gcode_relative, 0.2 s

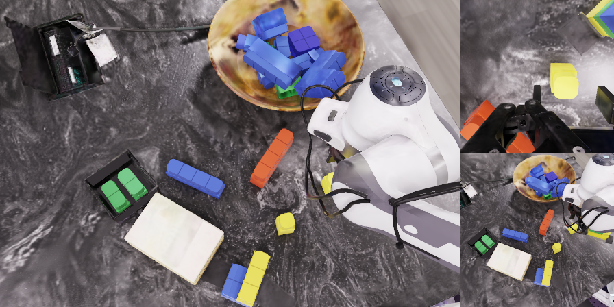R 358 19 80, 0 0 -100, -96 26 0, 61. Camera 204 358 930, 33 -19 -92, -51 -86 0

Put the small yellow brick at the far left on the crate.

G91 G1 X-0.3 Y-0.3 Z-16.0 A0.0 B0.0 C0.0 S60.7
